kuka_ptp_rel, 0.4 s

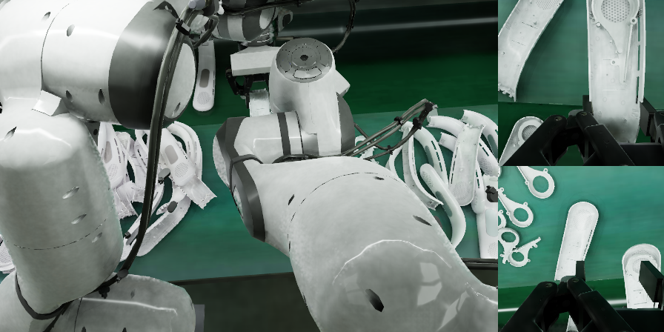R joints -16 -34 53 -162 33 146 9, 355 -49 186, 23 -3 -97, 5 100 -2, 59. L joints -6 23 -14 -114 -1 124 -27, 509 20 114, -24 -3 -97, -13 99 0, 48. Camera -96 11 939, 47 3 -88, 2 -100 -2

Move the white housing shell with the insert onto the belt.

R: PTP_REL {A1 -0.77, A2 -3.32, A3 -5.45, A4 -1.26, A5 -0.71, A6 -3.03, A7 -5.52}
R: GRIP(58.9)
L: PTP_REL {A1 -0.33, A2 6.61, A3 1.64, A4 10.21, A5 2.23, A6 -1.01, A7 0.53}
L: GRIP(7.8)
